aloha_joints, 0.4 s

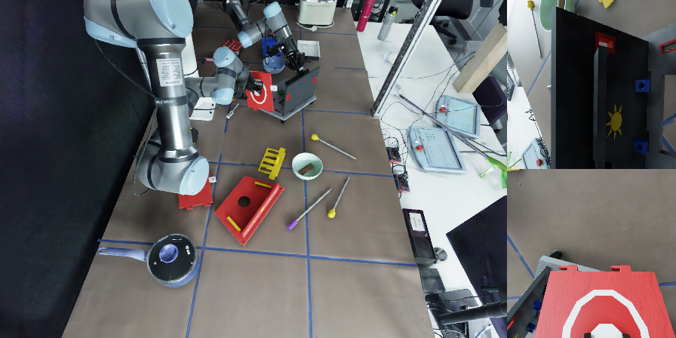R joints 18 -76 122 -63 84 186, 354 -107 191, 39 42 -82, -90 36 -25, 30. L joints -33 -129 -93 -129 -90 58, 560 10 216, 53 -46 -72, -52 49 -70, 8. Camera 404 -1125 1024, -3 57 -82, 100 7 1
[-0.582, -2.255, -1.619, -2.243, -1.574, 1.017, 0.09, 0.318, -1.326, 2.121, -1.096, 1.459, 3.245, 0.34]

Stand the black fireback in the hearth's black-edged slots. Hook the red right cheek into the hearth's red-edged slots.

[-0.582, -2.255, -1.619, -2.243, -1.574, 1.017, 0.00, 0.380, -1.275, 2.031, -0.951, 1.563, 3.364, 0.00]
